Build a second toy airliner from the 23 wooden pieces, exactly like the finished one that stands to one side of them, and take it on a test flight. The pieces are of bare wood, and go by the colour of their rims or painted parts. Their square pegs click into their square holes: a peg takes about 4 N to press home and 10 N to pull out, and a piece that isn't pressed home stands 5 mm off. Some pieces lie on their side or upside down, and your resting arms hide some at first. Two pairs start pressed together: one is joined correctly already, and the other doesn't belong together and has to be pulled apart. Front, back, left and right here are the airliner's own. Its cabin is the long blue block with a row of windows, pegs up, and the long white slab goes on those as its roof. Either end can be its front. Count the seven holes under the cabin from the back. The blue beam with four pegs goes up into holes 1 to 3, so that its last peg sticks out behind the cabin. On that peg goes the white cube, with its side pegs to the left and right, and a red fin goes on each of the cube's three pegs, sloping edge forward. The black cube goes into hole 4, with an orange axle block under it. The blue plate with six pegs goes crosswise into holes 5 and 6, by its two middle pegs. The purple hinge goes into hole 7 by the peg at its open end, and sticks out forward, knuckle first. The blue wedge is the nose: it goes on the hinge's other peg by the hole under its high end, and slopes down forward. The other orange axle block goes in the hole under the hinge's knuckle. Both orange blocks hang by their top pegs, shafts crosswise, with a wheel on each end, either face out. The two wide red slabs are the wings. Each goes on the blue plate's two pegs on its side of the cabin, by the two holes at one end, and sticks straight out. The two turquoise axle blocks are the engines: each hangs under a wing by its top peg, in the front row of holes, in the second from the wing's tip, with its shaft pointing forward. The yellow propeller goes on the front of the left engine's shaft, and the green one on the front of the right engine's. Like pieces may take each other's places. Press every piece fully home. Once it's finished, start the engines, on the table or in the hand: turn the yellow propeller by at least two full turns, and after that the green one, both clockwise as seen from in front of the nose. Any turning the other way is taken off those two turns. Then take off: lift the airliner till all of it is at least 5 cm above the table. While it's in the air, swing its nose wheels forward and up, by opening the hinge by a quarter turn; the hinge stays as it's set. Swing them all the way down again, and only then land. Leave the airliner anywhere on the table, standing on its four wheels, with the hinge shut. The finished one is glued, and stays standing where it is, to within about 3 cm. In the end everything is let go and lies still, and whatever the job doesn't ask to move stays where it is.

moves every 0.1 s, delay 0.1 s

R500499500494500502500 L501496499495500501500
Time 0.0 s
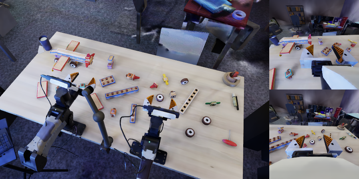C558 R546721373527509596596497473097 L433720412535507594594503465096

R500497499489500504500 L501493498491501503500
R499495498484500506500 L502490497485501505500
R498489498483500506500 L503487496483502505500
R497491497481500507500 L504493496480502506500
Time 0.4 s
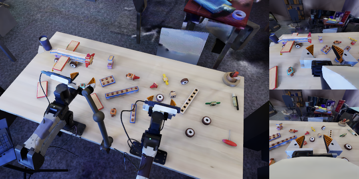C558 R546722373527523593596497473097 L433719412534518592594503465096

R497498496478500508500 L505501494477502507500
R498502494477500509500 L505506492475502508500
R497503493476500509500 L505506491474502508500
R496503493476500510500 L503505491474501508500
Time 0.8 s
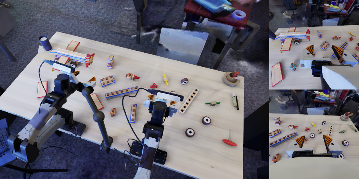C558 R545721372525546585596498474097 L435718411534542584593501462096

R496502492476500509500 L502506490474501508500
R495502491476501509500 L502506489474501509500
R495502490476501509500 L501506487474501509500
R495501490476501509500 L502505486474501509500
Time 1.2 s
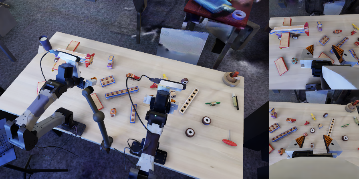C558 R545722371520568570597499474097 L436719410529565570592500461096

R496501489475501509500 L501505485474501510500
R496500488475502509500 L501505484474501510500
R495500487474502509500 L500504484474501510500
R494499485474501509500 L499504483474500511500
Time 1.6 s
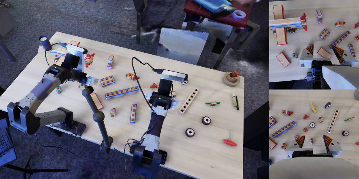C558 R545722371514586550596500473097 L437720410522584550592499460096

R494498484474501509500 L499501482474500511500
R494499483473501509500 L499501481474500512500
R493499482473501509500 L497502480473500512500
R493498482472501509500 L496501478473500513500
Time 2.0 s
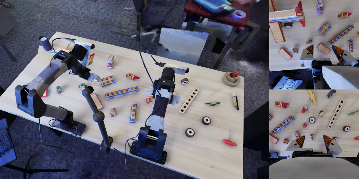C558 R545722370507596527596500473097 L439721409513595529592499460096

R493497481472502508500 L495500478472500514500
R494496482479502506500 L495500479479500510500
R493497481486501504500 L493500480486499507500
R493496482491501503500 L492499481492499504500
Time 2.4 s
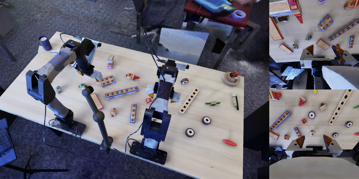C558 R545722370501600506596501471097 L440721408504600509592500460096

R494495486494500502500 L494497484494500503500
R495495491496500501500 L496497488496500502500
R496495493497500501500 L497497490496500502500
R497496495 L498497492
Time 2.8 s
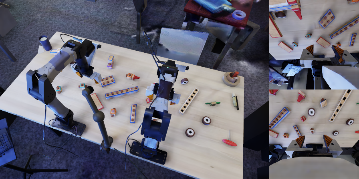C558 R544721367500600502596501471097 L439722405502600504592500460096

R498498496 L499497496
R499500497 L499499498
R499501499
hold
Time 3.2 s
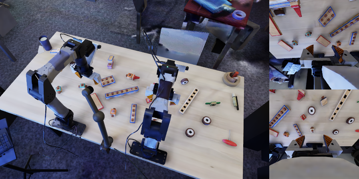C558 R543721366499600500596501471097 L438721403501600502592500460096

hold
hold
hold
L508502505499505499461
L515504509497511499461
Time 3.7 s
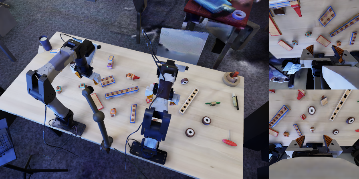C558 R543721366499600500596501471097 L438721403501600502592500460088

L524507514496518498478
L528510515495523498500
L530511517495525497500
L532511518495527495500
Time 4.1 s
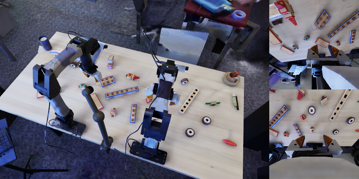C558 R543721366499600500596501471097 L445723408501600498585498447058

L533511520496527494500
L533512519496528493500
L533513519497528492500
L534513519498529491500
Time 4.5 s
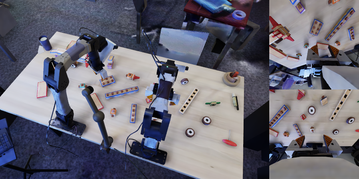C558 R543721366499600500596501471097 L454726415504600493569492428058

L534514519499529491500
L535514520499529490500
L535515520500528490500
L534516520501528489500
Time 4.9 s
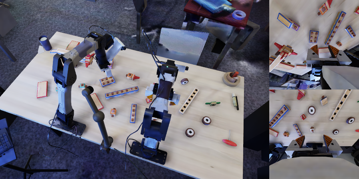C558 R543721366499600500596501471097 L464730422510599491548487413058

L534517519501528489500
L535517519502528488500
L536518520503528488500
L536519519503528488500
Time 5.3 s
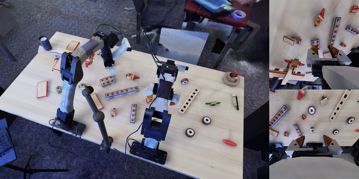C558 R543721366499600500596501471097 L473734429516598490524486404058

L536519518504528487500
L537520518505527487500
L526515510503520490500
L526514509504519490500
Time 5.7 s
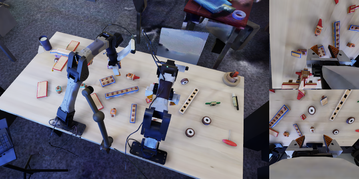C558 R543721366499600500596501471097 L482739435523597490499489401058

L524513508503517491500
L526514510504517491500
L521513507502513492500
L517514503501511494500
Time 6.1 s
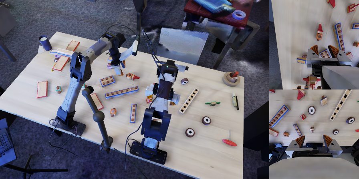C558 R543721366499600500596501471097 L487742438527596490484494401058

L515513501501509494500
L515513501501508495500
L514514501500507495500
L512516499499507496500
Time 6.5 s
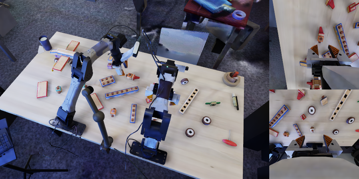C558 R543721366499600500596501471097 L490744439530595491478498403058

L512517499499506496500
L512516500499506496500
L511514499499505496500
L509514497498504497500
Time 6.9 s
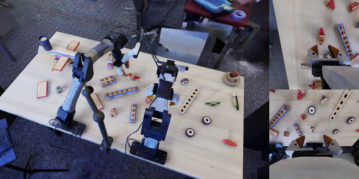C558 R543721366499600500596501471097 L492746440531595491474500403058

L507511497498504497500
L506510496498503498500
L505510495497503498500
L505510495497503498500
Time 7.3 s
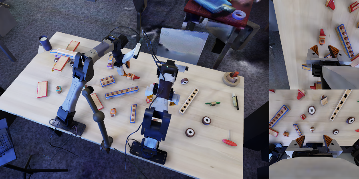C558 R543721366499600500596501471097 L493747441532594492473501404058

L503510495497502499500
L502508496
L501505497
hold
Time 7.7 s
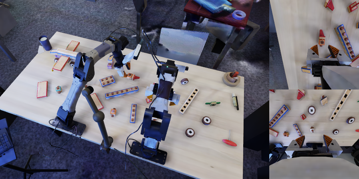C558 R543721366499600500596501471097 L494749440533594489471499404058

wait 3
L503506500
L506512499500501499500
L508515499
L506512500
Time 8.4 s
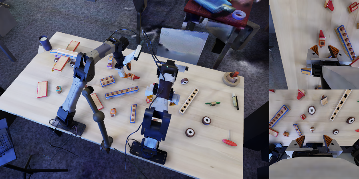C558 R543721366499600500596501471097 L495751439533594488470499405058

L506510501
L504508502
L504509501
L504509500
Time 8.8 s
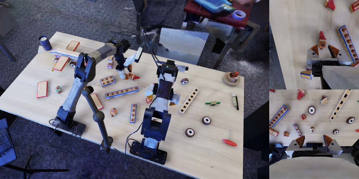C558 R543721366499600500596501471097 L496754439533593488469499405058

L505509500
L505510500
L504507501
L502505501
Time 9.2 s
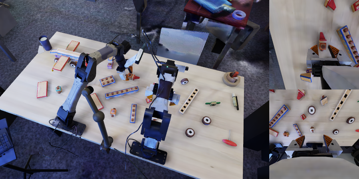C558 R543721366499600500596501471097 L497757438534593488468499405058

L501502501
hold
hold
hold
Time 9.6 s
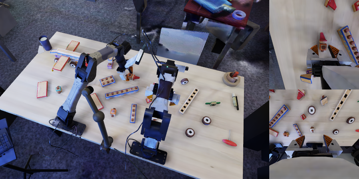C558 R543721366499600500596501471097 L498758438534593488468499405058

L500501501500498501460
L500501500500499500460
L500501500500499500460
L499501500500500501469
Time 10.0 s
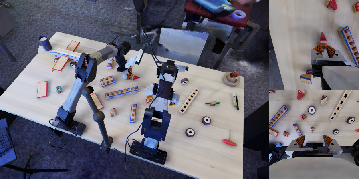C558 R543721366499600500596501471097 L498758438534593488469499405031

L499501500500500501469
L499500500500500500469
L500500500
L499500500
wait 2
R495496506503501505461 L500488501
R491492512506501509461 L501476501501499499490
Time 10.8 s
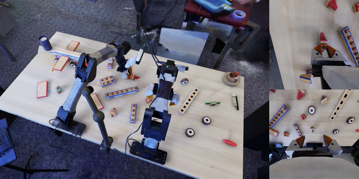C558 R543721366499600500596501471088 L498758438534593488470499405031

R487489518509502513479 L507464494499501497490
R486484523511502516500 L512456486498503496490
R489484521511501514500 L513457483497503495490
R488483522511501514500 L515459475495504493490
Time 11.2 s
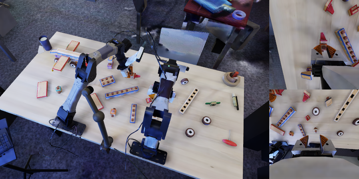C558 R539720369488599505594513470058 L500751437535593488469499405031

R487484522511501515500 L515460469493505492490
R488484523511501515500 L514457472494504491490
R489483524511501516500 L518448473495505487490
R489482526512501517500 L521441473496506483490
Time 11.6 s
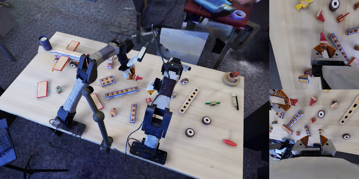C558 R536717374475596512591527469058 L503748429537590478465491407031

R490482525512501516500 L521438475498506482490
R491482527514502518500 L524434475500507478490
R491480531516502520500 L525433474501508475490
R493480535517503522500 L526439475503509472490
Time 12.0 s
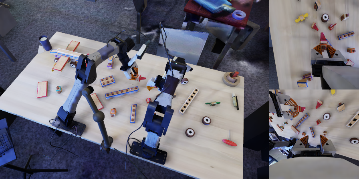C558 R534715379461590519584543468058 L509738422546584471460491409031

R495479538518503522500 L527444479505509470490
R497479538520503522500 L529450485508509469490
R499479538521503522500 L530452490510509468490
R502480536521503522500 L525457496510507474490
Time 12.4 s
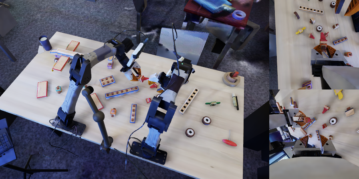C558 R533713387445578530572563470058 L514730414560573467454498411031

R502484532519503520500 L519461500509506481490
R502488527517502517500 L513464503508504486490
R499491522515502514500 L508467501507503489490
R498492519513501511500 L507468501506503490490
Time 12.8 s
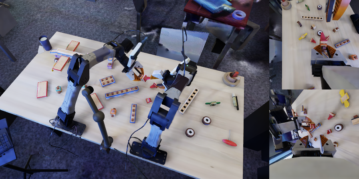C558 R534712395434563542558577476058 L517728414567567468451507413031

R498493517511501509500 L506469500506503491490
R499493516510502509500 L504472500505502492490
R499495515509502509500 L504477501504501494490
R499496515508502509500 L503485501503501496490
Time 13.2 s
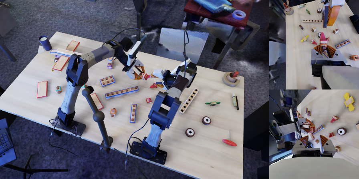C558 R533713398431555546553583481058 L519723413570564468450512414031

R500494513507502507500 L502495501
R501493510506501505500 L500503501
R500492507506501504500 L499505500
R500492506505500504500 L499505500
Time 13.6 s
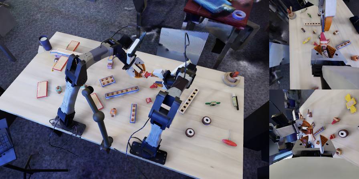C558 R533713400430552549550585482058 L519719414572562469450517415031

R500492505504500504500 L499505500
R500491505504500504500 L499505500
R500492504504500503500 L499505500
R501494504503500501500 L499505500
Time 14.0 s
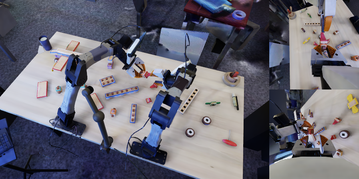C558 R533713401428549550548586484058 L519719414572562469450517415031

R502495503 L499505500
R502497502 L499505500
R502498501 L499505500
R501498501 L499504500
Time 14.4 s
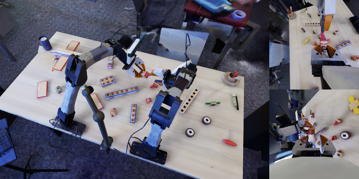C558 R533712401428547551547587485058 L519719414572562469450517415031

L499504500
L499504500
L499504500
L499504500
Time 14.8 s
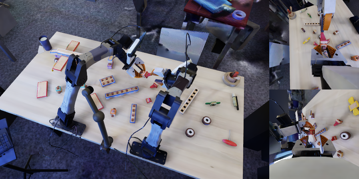C558 R533711402428547551547587486058 L519719414572562469450517415031

L499504500
L499504500
L500504500
L500504501
L500504501
L500503501
L500503501
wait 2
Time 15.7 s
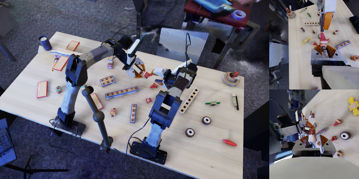C558 R533711402428547551547587486058 L519720414572563469450515415031

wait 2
R495503505501500499500
R489505510502499498500
R486508514503499498500
R483511513502499498500
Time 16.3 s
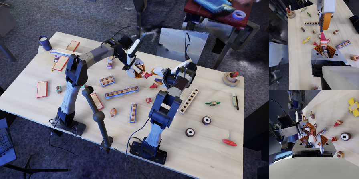C558 R532711403428547551547587487058 L519720414571563469450515415031

R486511511
R493506507502501498500
R495504506503501498500
R495503505503501498500
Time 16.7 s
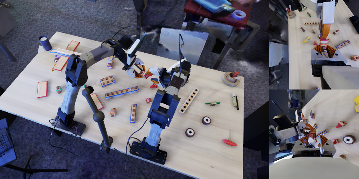C558 R528715407427547550547587487058 L519720414571563469450515415031

R492504504502501498500
R491503504502500497500
R491502504503500497500
R492501504503500497500
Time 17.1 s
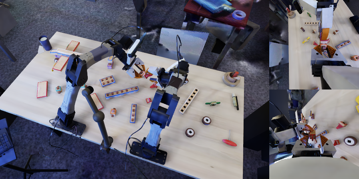C558 R526717408427547550546587486058 L519720414571563469450515415031

R494501502503501498500
R497499501503501498500
R498498500503501497500
R499497500503500497500
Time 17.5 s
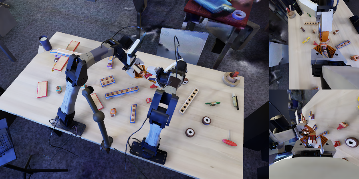C558 R524718409427547551546588486058 L519720414571563469450515415031

R498497499503500497500
R498497498503500497500
R498497498503500498500
R499498499
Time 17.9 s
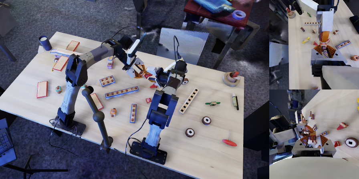C558 R524717409428547552548587487058 L519720414571563469450515415031

hold
R500502501
R500502500
hold
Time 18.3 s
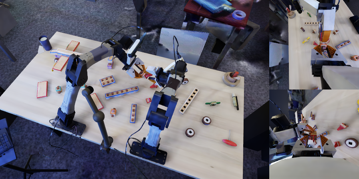C558 R524716409429547553549587489058 L519720414571563469450515415031

hold
R500502500499500500460
R500501500499500500460
R500501500499500500461
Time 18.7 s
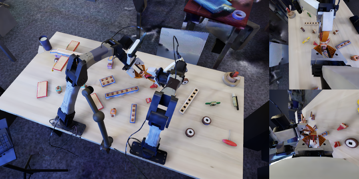C558 R524716409429547552549587489035 L519720414571563469450515415031

R501501500499500500471 L500498499
R500501500499500500471 L500498499
R500501500499500500471 L500498499
L500498499
L500498500
L500498500
L500498499
L500498499
L500498499
hold
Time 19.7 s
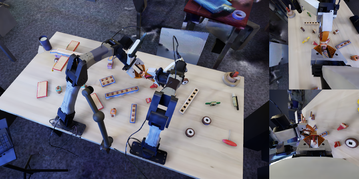C558 R524716409429547552549587488030 L519721414571563469450515415031

L500498500
hold
hold
hold
